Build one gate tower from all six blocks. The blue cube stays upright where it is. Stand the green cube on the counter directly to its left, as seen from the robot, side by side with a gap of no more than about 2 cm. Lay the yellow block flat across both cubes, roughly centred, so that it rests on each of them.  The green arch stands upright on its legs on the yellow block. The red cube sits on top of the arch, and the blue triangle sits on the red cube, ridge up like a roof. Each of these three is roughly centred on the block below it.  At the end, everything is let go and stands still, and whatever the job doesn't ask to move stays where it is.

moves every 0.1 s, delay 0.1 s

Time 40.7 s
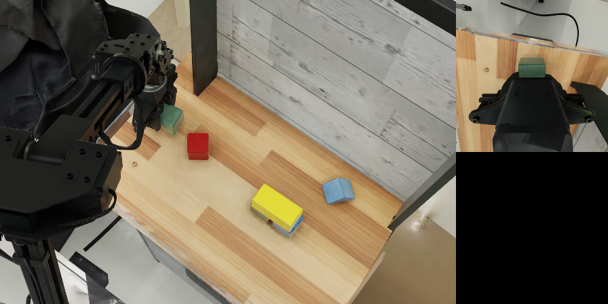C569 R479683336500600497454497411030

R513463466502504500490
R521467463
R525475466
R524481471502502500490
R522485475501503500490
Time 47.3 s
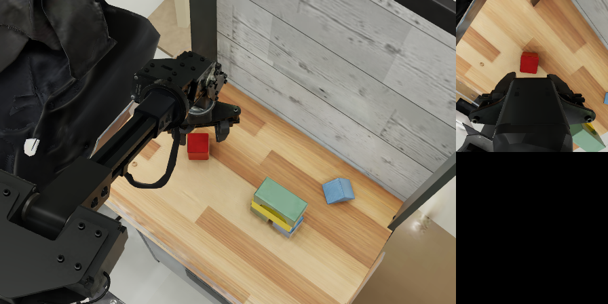C569 R495674326499600499401499488043

R496513502499505500500
R497510502499505500500
R497509501500504500500
R498506501
R498505500
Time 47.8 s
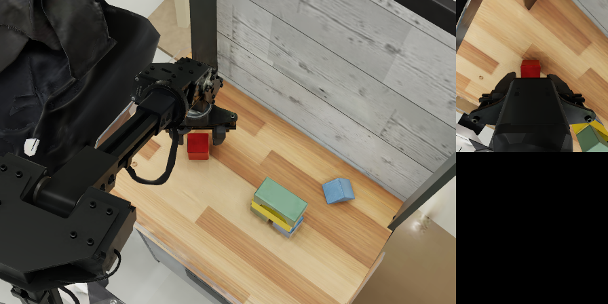C569 R494679327499600499400499498043

R498507500499500500500
R498508500
R498507501500501500500
R498503500
hold
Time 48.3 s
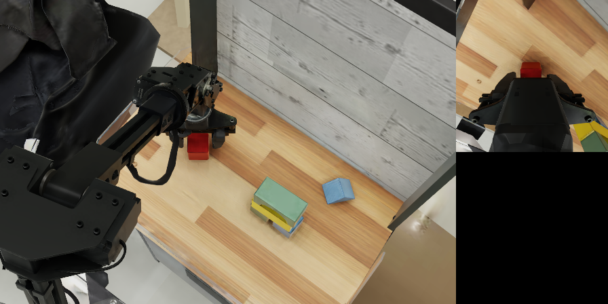C569 R494682327499600499400499500043

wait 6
R500507500
R500513500
R500516498
R500515499
R500511499
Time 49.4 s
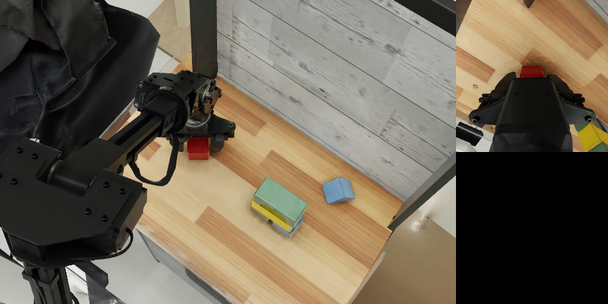C569 R493686327499600499400499500043

R500507499
R500503499499499500460
R500502500499499500460
R500501500499500500472
R500501500500500500471
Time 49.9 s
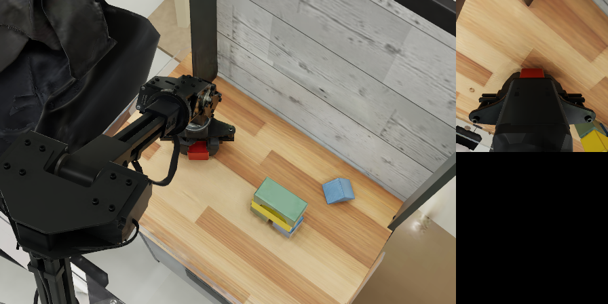C569 R493689327499600499400499500029

R500501500500499500471
R501494502
R502487504501499500490
R504477501501504500490
R507470498501509499490
R516460493502513498490
R522456486502514497490
R530458480503516497490
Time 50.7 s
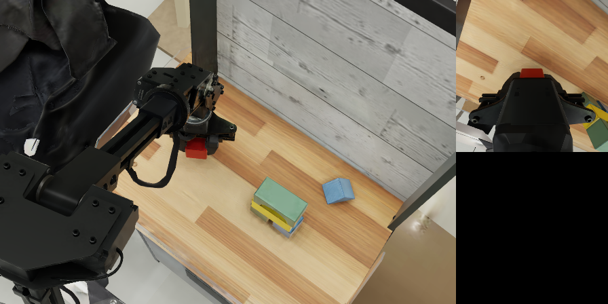C569 R495678323497600496401498512029

R533462476502517498490
R532470475502517498490
R530474477502515498490
R525478479501512498490
R524480481501512498490
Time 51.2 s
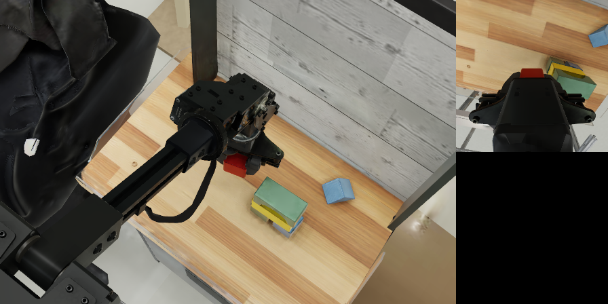C569 R508665312496600497407498538029

R522481482501511498490
R520483484501509498490
R514487488501506498490
R511494490501505498490
R510498491501505499490
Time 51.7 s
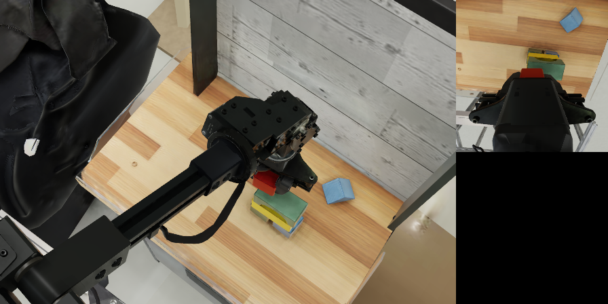C569 R516660305497600498414498551029

R510500491500505499490
R508501492500504499490
R506501493500504499490
R505502495
R504504497
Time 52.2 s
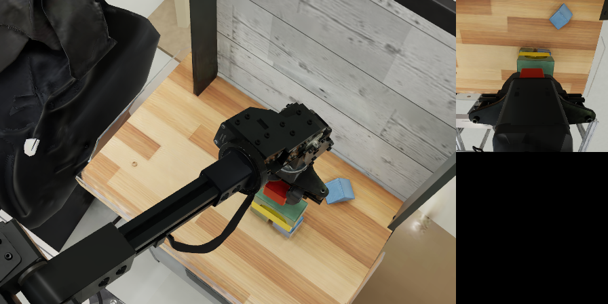C569 R519659303497600499417498556029

R502507498
R502505497
R502502497
R502500497
R502500497
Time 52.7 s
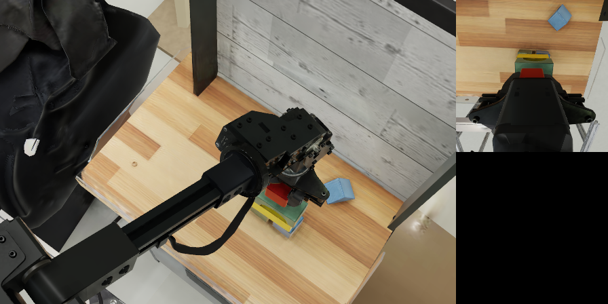C569 R519661303498600500417499556029

R502500498
R502500498
hold
hold
hold
